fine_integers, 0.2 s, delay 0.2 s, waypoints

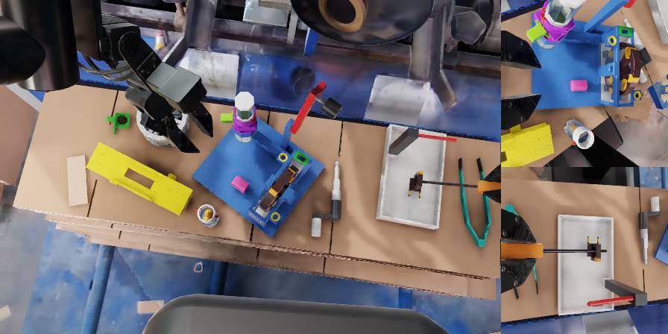R 362 -365 52, 0 32 -95, 100 -3 -1, 19. L 372 153 37, -22 -41 -88, -88 48 0, 32. Camera 148 24 773, 25 4 -97, 16 -99 0
36166,-36510,5195,-20742,-20071,-3364,1897,37206,15324,3740,13786,-23222,3459,3212

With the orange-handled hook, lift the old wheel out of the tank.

36170,-34588,6553,-22520,-21761,188,548,37203,15317,3737,13799,-23234,3454,3257
